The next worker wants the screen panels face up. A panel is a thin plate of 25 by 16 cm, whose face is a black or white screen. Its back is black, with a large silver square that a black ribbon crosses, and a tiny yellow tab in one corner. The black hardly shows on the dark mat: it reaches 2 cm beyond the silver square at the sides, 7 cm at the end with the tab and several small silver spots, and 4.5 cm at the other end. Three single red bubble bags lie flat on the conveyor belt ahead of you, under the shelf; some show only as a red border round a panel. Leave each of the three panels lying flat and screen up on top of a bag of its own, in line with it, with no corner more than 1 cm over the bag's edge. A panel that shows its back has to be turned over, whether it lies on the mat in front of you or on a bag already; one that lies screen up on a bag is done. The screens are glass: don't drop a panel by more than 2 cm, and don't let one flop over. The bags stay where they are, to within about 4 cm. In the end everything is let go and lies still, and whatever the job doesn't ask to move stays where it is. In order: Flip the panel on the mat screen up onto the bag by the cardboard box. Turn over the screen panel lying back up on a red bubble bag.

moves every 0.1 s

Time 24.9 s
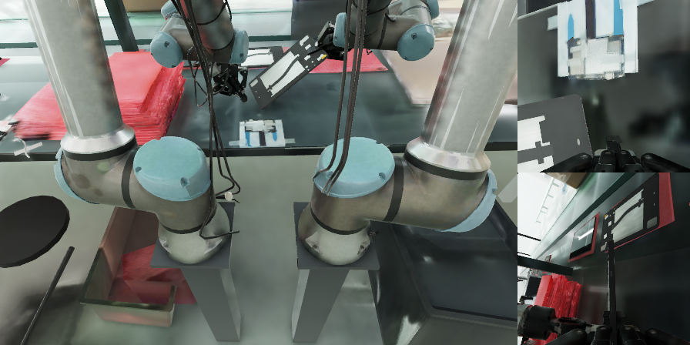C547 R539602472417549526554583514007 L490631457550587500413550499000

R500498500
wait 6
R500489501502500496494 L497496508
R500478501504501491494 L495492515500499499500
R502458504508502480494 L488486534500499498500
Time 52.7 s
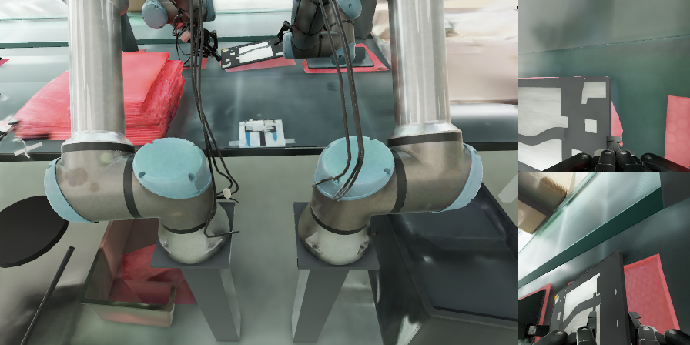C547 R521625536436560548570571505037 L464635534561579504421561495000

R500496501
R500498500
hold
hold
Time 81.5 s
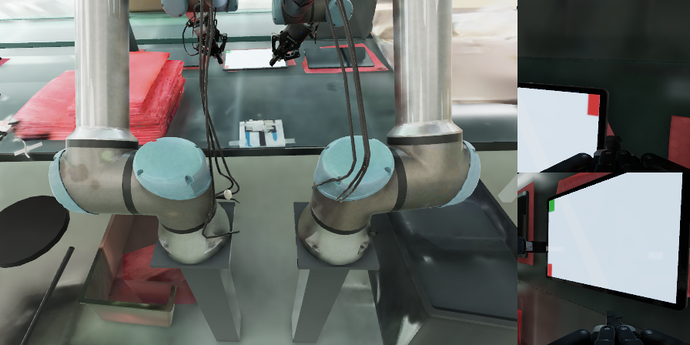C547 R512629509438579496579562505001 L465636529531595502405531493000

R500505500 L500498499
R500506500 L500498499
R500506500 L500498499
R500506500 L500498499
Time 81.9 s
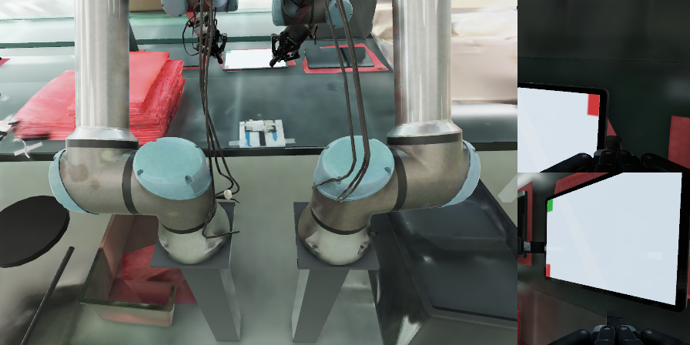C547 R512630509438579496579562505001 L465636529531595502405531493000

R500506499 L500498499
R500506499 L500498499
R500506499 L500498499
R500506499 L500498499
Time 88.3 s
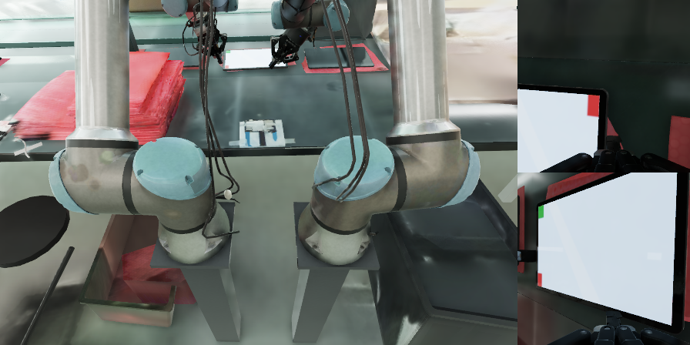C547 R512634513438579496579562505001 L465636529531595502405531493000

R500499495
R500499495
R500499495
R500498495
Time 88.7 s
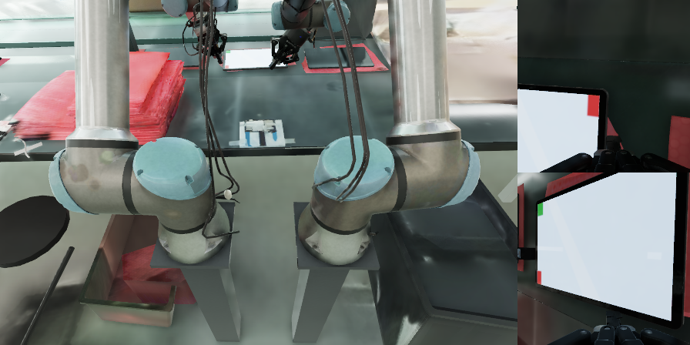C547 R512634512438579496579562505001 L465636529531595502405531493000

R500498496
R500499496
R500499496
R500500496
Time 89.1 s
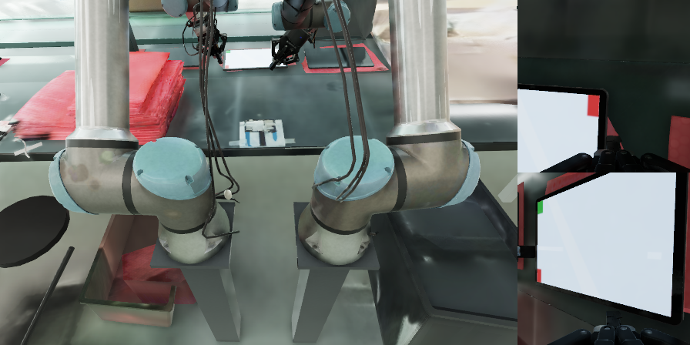C547 R512634511438579496579562505001 L465636529531595502405531493000

R500500496
R500500496
R500500496
R500501497
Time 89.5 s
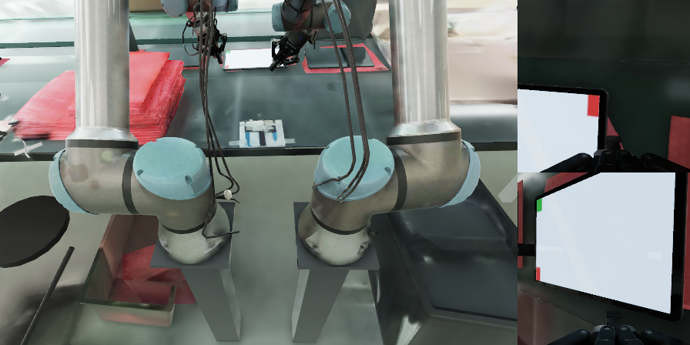C547 R512635510438579496579562505001 L465636529531595502405531493000

R500501498
R500502498
R500502499
R500502499
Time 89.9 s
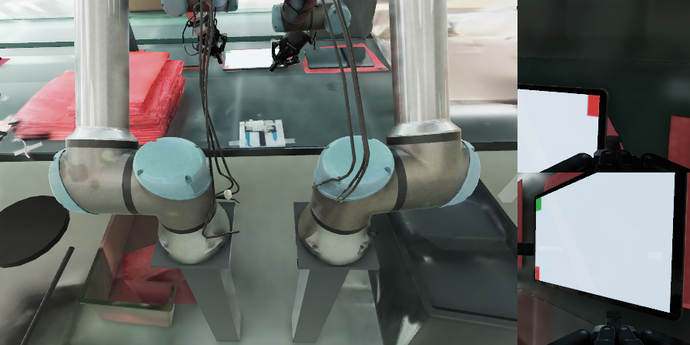C547 R512635510438579496579562505001 L465636529531595502405531493000

R500503500
R500503500
R500503500
R499502501
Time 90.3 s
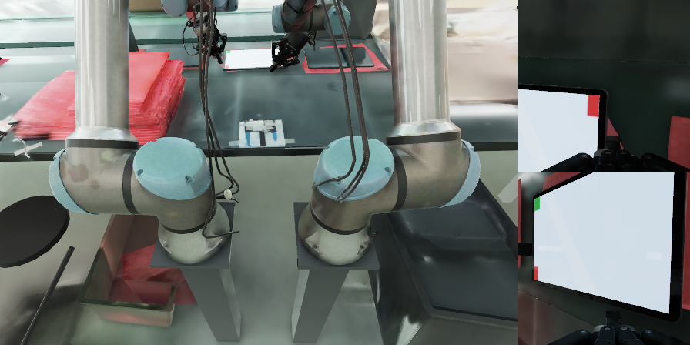C547 R512636510438579496579562505001 L465636529531595502405531493000

R499501503
R499500504
R499499504
R499499503
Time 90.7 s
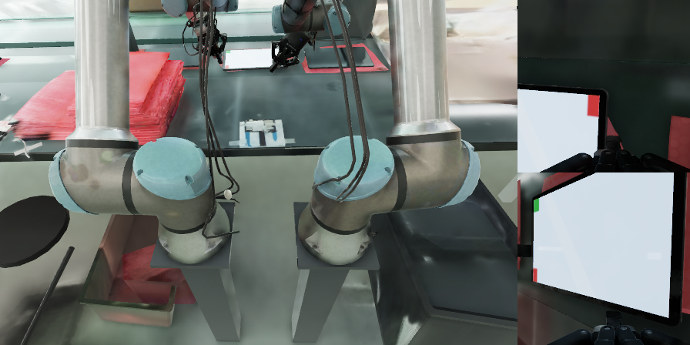C547 R512636511438579496579562505001 L465636529531595502405531493000

R499499503
R499499503
R499499504
R499499504
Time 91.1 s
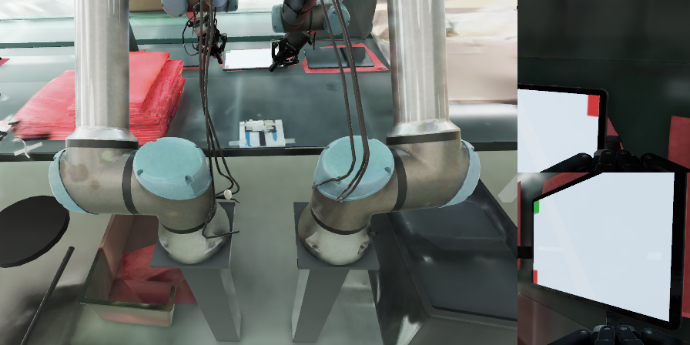C547 R512636512438579496579562505001 L465636529531595502405531493000

R500499504
R499499504
R500500504
R500500504
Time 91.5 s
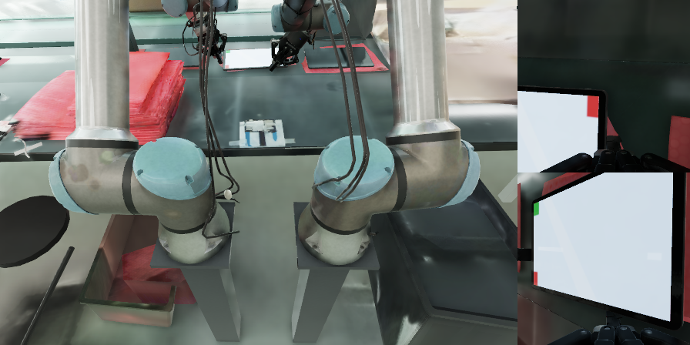C547 R512636513438579496579562505001 L465636529531595502405531493000

R500500503
R500499503
R500499504
R499499504
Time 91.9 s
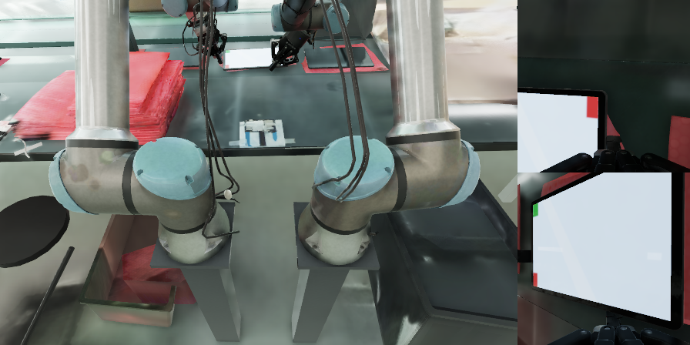C547 R512636513438579496579562505001 L465636529531595502405531493000

R500500500
R500500500
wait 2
R503492488503502499500 L499491499504499500500
R507484476507505498500 L498482498508497499500
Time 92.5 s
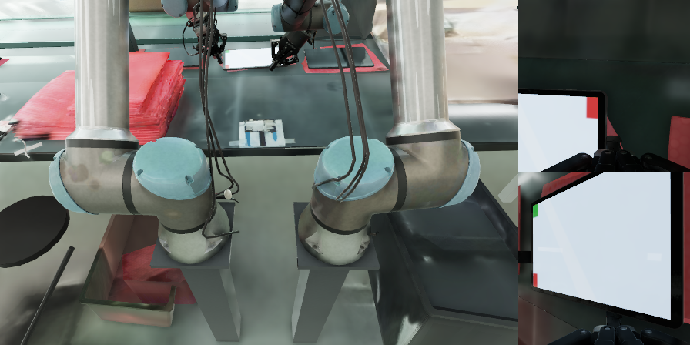C547 R512636513439579496579561505001 L465636529531595503405531493000

R521469460513510496515 L497467488515495499514
R533456449519514495515 L496452480521493498514
R550449446524517494529 L497442464525492498529
R563445446527520493529 L497436450527491498529
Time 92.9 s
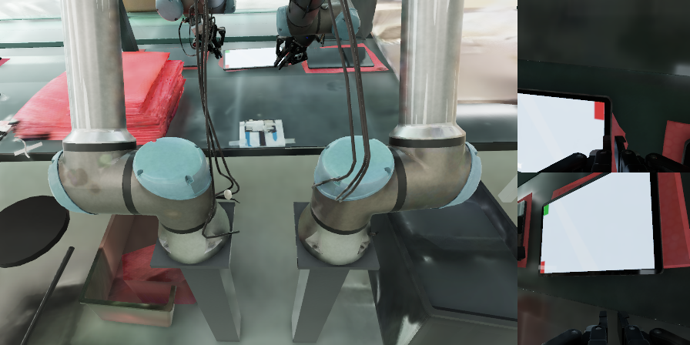C547 R519627503442581513582557505015 L464626524532593518406534494011

R573444449530522492530 L498433437528491498536
R580444453531523492528 L500432428529491498530
R584444455533524491530 L500431421529491498536
R586444456533525491529 L501431418530490498529
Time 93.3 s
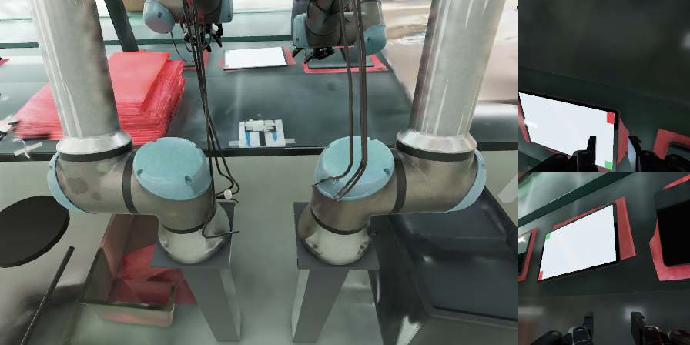C547 R537614491454577544587550503044 L464611508531585542407537495040

R585443455533526491530 L501431417530490498536
R585443453533526491529 L501431418531490497529
R577446456529524491530 L500437425529491497535
R570450459526521492529 L500443432526492497529
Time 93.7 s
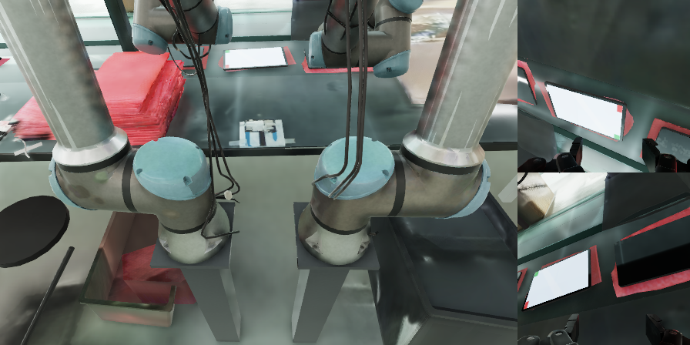C547 R557601481472565571590543497073 L464595489529571564408540497070

R556460467520517493516 L500456446521493498521
R543469475515513495514 L500466458516495498514
R528480483509508497500 L500478472510496499507
R517488490505505498500 L500486483506498499500
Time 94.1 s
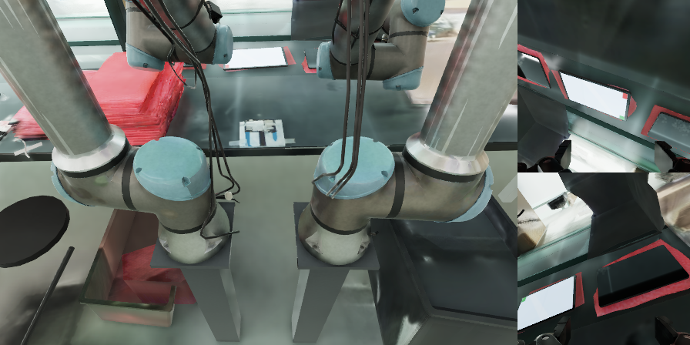C547 R569593475484555582592539492088 L464586478527561575409542499087

R509493494503502499500 L500492491503499500500
R505496496 L500495496
R502498498 L500497498
R501498498 L500497500
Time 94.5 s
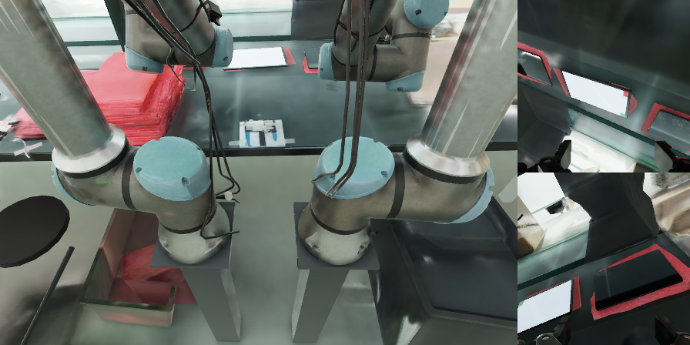C547 R570592474485554583592538491088 L464585477526559576409542499087

L500498500
hold
hold
hold
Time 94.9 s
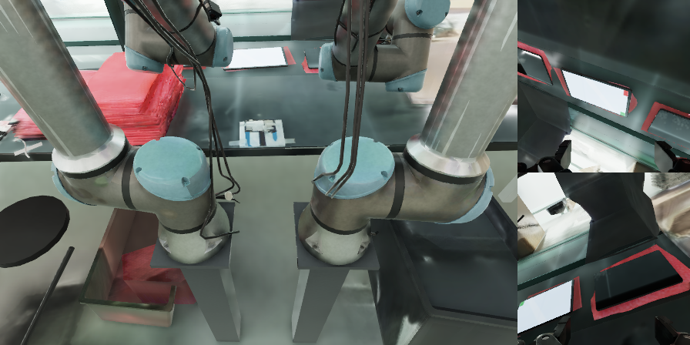C547 R570592473485554583592538492088 L464584476526559576409542499087

hold
hold
hold
hold
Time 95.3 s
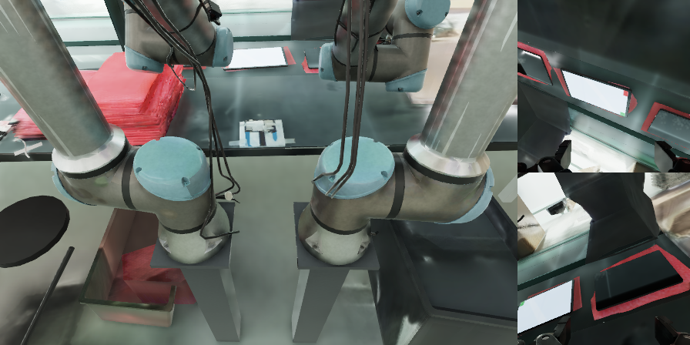C547 R570592473485554583592538492088 L464584477526559576409542499087

hold
hold
hold
hold
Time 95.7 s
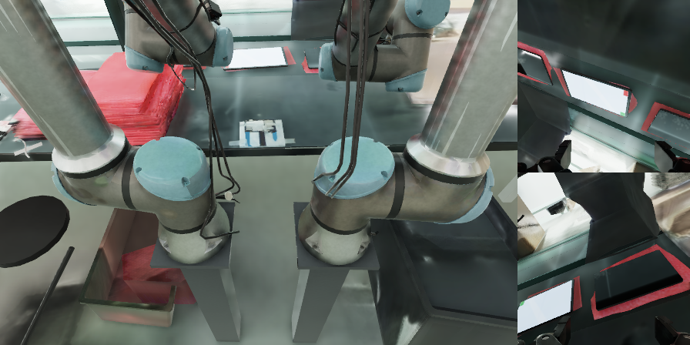C547 R570592473485554583592538492088 L464584477526559576409542499087

hold
hold
hold
hold
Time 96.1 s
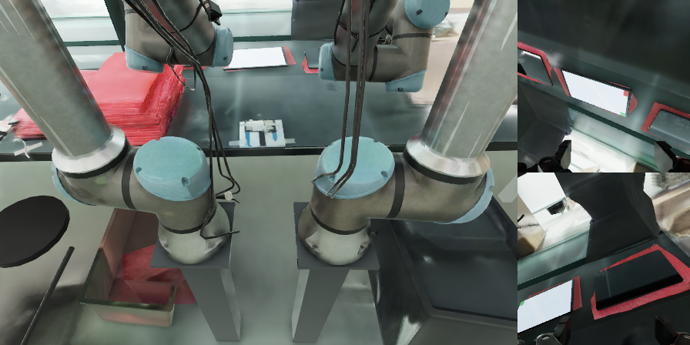C547 R570592473485554583592538492088 L464584477526559576409542499087

done
